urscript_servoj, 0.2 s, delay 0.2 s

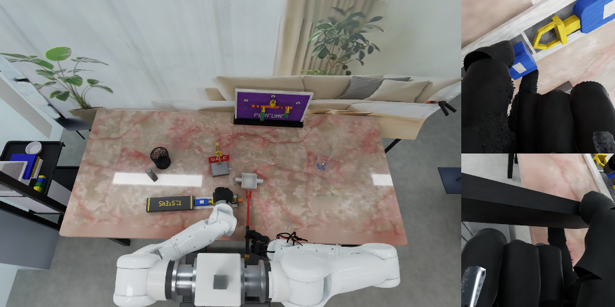R joints -56 -19 -13 -130 103 -10 -43, 202 -100 68, 75 65 -13, 23 -7 97, 24, tips 2 -135 190, 11 -162 183, -26 -133 97, -14 -131 88, 7 -125 77. L joints 78 -74 -28 -99 102 42 -53, 366 14 32, -1 10 -99, 98 21 1, 26, tips -43 131 193, -34 153 185, -41 124 94, -31 125 85, -12 122 85. Camera -35 -34 1326, 45 1 -89, 2 -100 0
servoj([-0.9767, -0.3299, -0.2292, -2.2753, 1.7930, -0.1762, -0.7517]) # right
rq_move(186) # right
set_thumb([0.002, -0.135, 0.190]) # right
set_index([0.011, -0.162, 0.183]) # right
set_middle([-0.026, -0.133, 0.097]) # right
set_ring([-0.014, -0.131, 0.088]) # right
set_little([0.007, -0.125, 0.077]) # right
servoj([1.3625, -1.2922, -0.4824, -1.7210, 1.7743, 0.7374, -0.9314]) # left
rq_move(183) # left
set_thumb([-0.043, 0.131, 0.193]) # left
set_index([-0.034, 0.153, 0.185]) # left
set_middle([-0.041, 0.124, 0.094]) # left
set_ring([-0.031, 0.125, 0.085]) # left
set_little([-0.012, 0.122, 0.085]) # left

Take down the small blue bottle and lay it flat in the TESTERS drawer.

servoj([-0.9777, -0.3310, -0.2292, -2.2733, 1.7924, -0.1750, -0.7517]) # right
rq_move(255) # right
set_thumb([0.001, -0.136, 0.190]) # right
set_index([0.010, -0.163, 0.183]) # right
servoj([1.3864, -1.2751, -0.4892, -1.7071, 1.7209, 0.7349, -0.8170]) # left
rq_move(255) # left
